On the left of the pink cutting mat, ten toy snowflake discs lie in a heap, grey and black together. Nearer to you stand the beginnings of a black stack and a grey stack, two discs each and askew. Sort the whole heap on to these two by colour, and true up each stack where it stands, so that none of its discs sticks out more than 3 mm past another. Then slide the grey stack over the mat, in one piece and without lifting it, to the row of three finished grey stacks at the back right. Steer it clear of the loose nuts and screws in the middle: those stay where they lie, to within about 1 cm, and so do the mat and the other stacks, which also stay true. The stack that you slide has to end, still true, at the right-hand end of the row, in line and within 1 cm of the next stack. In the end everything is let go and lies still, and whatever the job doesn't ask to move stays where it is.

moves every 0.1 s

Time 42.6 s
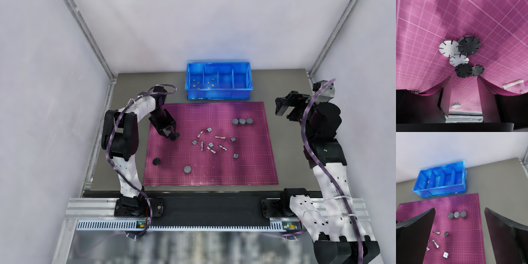C561 R573659368494518598596528501085 L453734377509599505583489555041

hold
L499501498
L499501498
L500501498
L499501498
L500501498
L500501498
L500501498
L500501498
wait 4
L500502500
L500505501499500501500
L500507501
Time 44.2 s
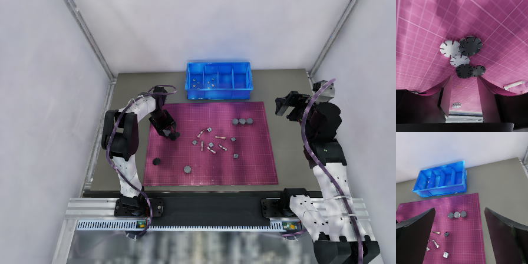C561 R573659368494518598596528501085 L453735376508600505583490556041

L500510501
L500508503
L500506503
L500505503
L500505503
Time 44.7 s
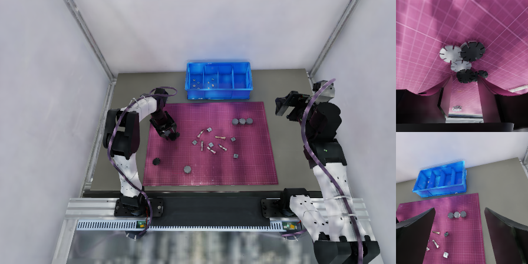C561 R573659368494518598596528501085 L453737376508600504583491555041

L500504503
L500502503
L500501502
hold
hold
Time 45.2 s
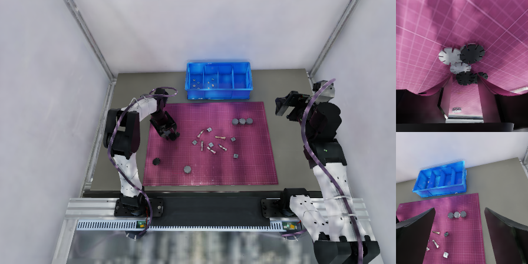C561 R573659368494518598596528501085 L453738377508600504583491555041

hold
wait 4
L500501500
L500501500500500500483
L500501500500500500483
L500501500500500500488
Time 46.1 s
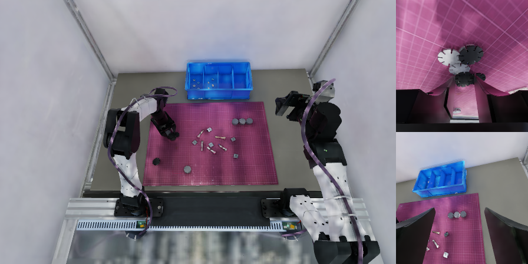C561 R573659368494518598596528501085 L453738377508600505583491556029

L499501499500500500495
L500501499500500500495
L500501499500500500495
L499497499500500500505
L499493499
L499486498
L499479498
L498470492500511500500
L497461487500521500500
L496460475501534500500
L496461467503542499500
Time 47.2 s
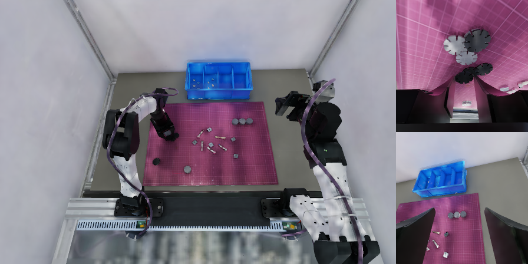C561 R573659368494518598596528501085 L452734372507600500591494541029

L497469465504545498500
L497479463502545498500
L497487476501533498500
L499490488501521498500
L500488496501511498500
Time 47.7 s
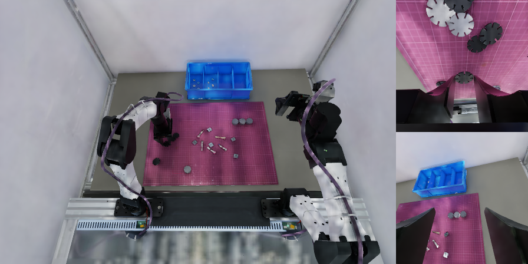C561 R573659368494518598596528501085 L450731362507600498600493503029

L501487499502507497500
L502487499502504497500
L502487499502503497500
L503488499501502498500
L503490499
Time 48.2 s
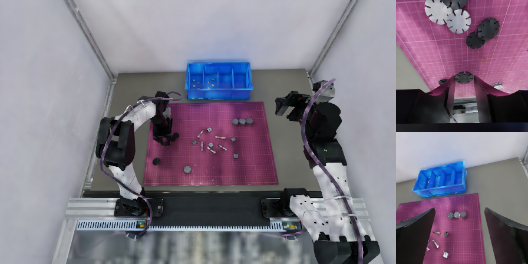C561 R573659368494518598596528501085 L450729362508600499600492499029

L502494500
L502497502
L502497504
L502498505
L502499504
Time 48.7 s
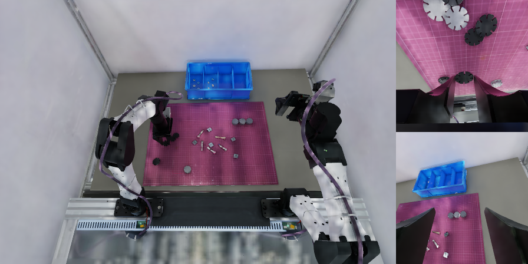C561 R573659368494518598596528501085 L451727362509600498600491498029

L501500502
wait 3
L494502493501502500500
L488503484501505500500
L480506472501509500500
L474509464500511501500
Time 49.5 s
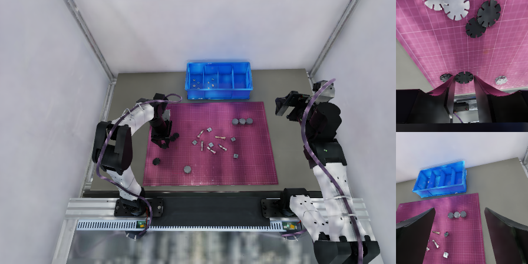C561 R573659368494518598596528501085 L449727356509600498599491493029

L472513464501512501500
L472516467501512501500
L476519473501510501500
L479521479501509501500
L485521488501507501500
